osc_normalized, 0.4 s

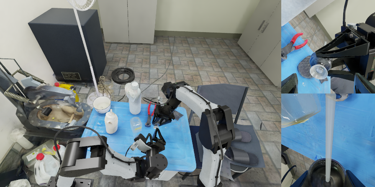R 297 -96 126, -26 45 -85, 4 -88 -48, 39. L 222 -74 145, 100 -4 -5, 1 -54 84, 63. Camera -126 -17 791, 69 2 -72, 5 -100 2

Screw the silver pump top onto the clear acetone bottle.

[0.006, -0.005, -0.002, 0.000, 0.009, -0.005, 1.00, 0.023, -0.097, -0.039, -0.022, -0.019, 0.006, -0.26]
